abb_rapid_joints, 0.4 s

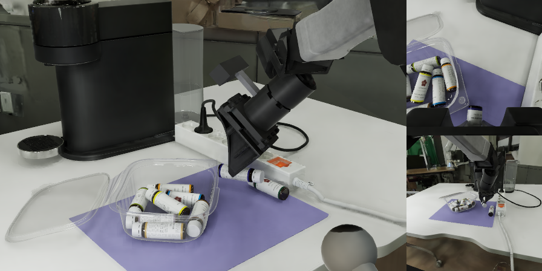R joints -20 144 115 -31 -32 -38, 553 -129 52, 58 36 -73, 47 -88 -5, 20. Camera -28 394 421, 74 -57 -37, -61 -79 0
MoveAbsJ [-20.0,144.0,114.8,-30.6,-32.3,-38.2], vmax, fine, tool0;
g_MoveTo 19.7;

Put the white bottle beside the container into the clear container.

MoveAbsJ [-19.3,137.8,120.8,-41.6,-35.7,-43.6], vmax, fine, tool0;
g_MoveTo 0.0;
